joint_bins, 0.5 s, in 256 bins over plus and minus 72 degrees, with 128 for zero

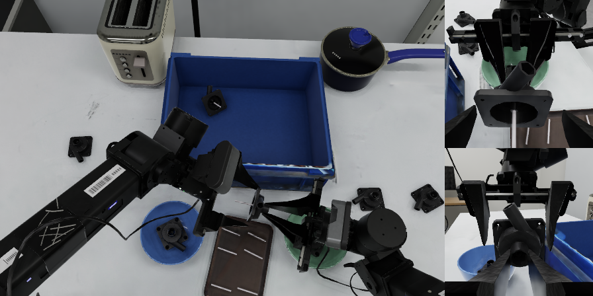R joints 28 72 17 60 -47 1, 225 -48 154, 26 96 7, 97 -26 -1, 17. L joints -31 93 75 -46 52 60, 233 -7 162, -21 -81 -55, -97 26 0, 72. Camera 41 32 776, 44 1 -90, 3 -100 0

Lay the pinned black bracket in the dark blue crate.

128 128 128 128 128 128 0 132 126 100 189 154 100 208
